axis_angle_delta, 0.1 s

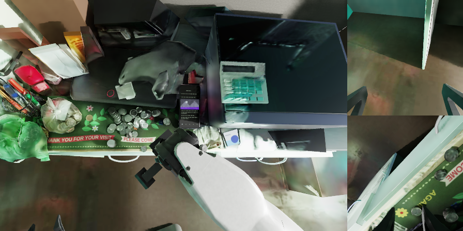R 708 -247 83, 0 0 -100, 90 43 1, 32. L 594 299 -233, 78 8 -62, -1 -99 -14, 89. Base. Camera 701 -205 590, 22 -17 -96, -29 -95 10

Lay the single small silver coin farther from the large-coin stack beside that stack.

right position: 0.0 0.0 0.0; rotation: 0.00 -1.00 0.10 0.1; gripper: 3.2
left rotation: 0.09 0.08 0.99 0.1; gripper: 8.9
base: 0.7 0.1 1.1
